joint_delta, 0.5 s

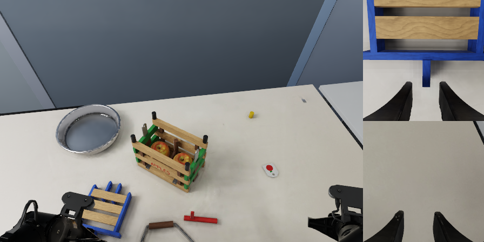R joints 17 41 -22 -40 68 47, 145 -409 139, 39 -46 -79, -41 -86 30, 28. L joints -10 78 -27 -3 34 4, 199 247 58, 20 -7 -98, -32 -95 0, 28. Camera 0 7 746, 65 -7 -76, -10 -99 0

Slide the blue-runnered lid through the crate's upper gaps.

R500500500500500500499 L500499509497488506499
